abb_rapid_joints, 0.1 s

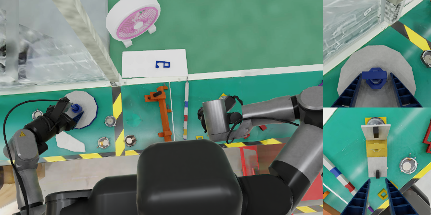R joints -67 -62 95 -129 133 -75 -130, 239 -198 73, 12 -12 -98, -69 -72 0, 30. L joints 6 34 13 -86 -100 -61 -17, 339 342 35, 53 -47 -71, -66 -75 0, 56. Camera 129 3 1147, 17 -1 -99, -8 -100 0
T_ROB_R: MoveAbsJ [-67.0,-62.0,94.6,-129.4,132.9,-75.3,-130.4], vmax, fine, tool0;
T_ROB_R: g_MoveTo 30.4;
T_ROB_L: MoveAbsJ [6.4,34.4,13.2,-86.0,-99.6,-61.0,-16.9], vmax, fine, tool0;
T_ROB_L: g_MoveTo 56.4;

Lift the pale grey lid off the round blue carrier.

T_ROB_R: g_MoveTo 30.1;
T_ROB_L: MoveAbsJ [6.1,34.1,12.9,-85.7,-100.0,-60.8,-16.9], vmax, fine, tool0;
T_ROB_L: g_MoveTo 14.4;
